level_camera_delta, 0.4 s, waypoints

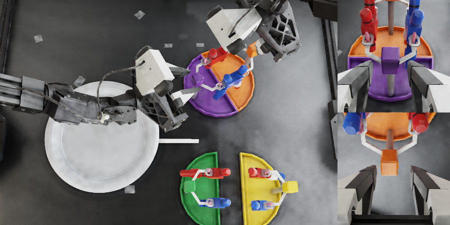R 179 660 344, -1 100 2, -49 -2 87, 37. L 46 676 264, 77 46 43, 49 0 -87, 37. Camera 802, 0 96 28, 100 0 0

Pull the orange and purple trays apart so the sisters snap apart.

R503517497499500498501 L512507506500500500501
